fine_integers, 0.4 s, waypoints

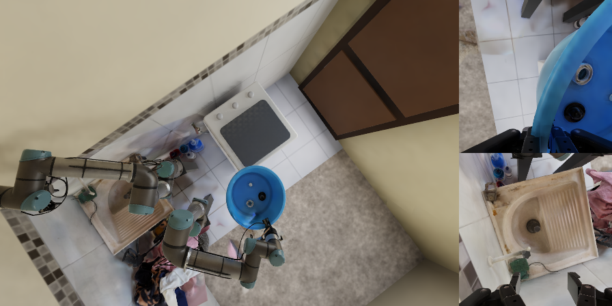R 420 -288 586, 19 13 -97, 8 99 15, 62. L -488 365 327, -18 -23 -96, 7 -97 22, 9. Camera -420 -67 1495, -3 -5 -100, -90 43 1
42037,-28816,58556,1349,29423,2083,6219,-48762,36450,32711,28975,668,-2687,945

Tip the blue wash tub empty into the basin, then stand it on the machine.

42033,-28813,58564,1335,29438,2082,6191,-34216,50019,34666,29277,-3333,-3038,0
